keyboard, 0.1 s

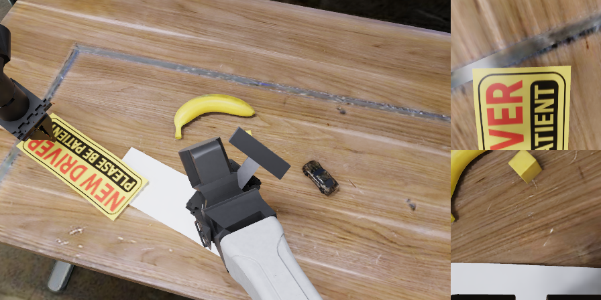R -32 682 289, -1 80 60, 80 37 -47, 0. L -327 688 428, -2 98 22, 59 -16 79, 0. Camera 750, 0 86 50, 100 0 0

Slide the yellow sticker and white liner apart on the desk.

R> a1 w1 L> d3
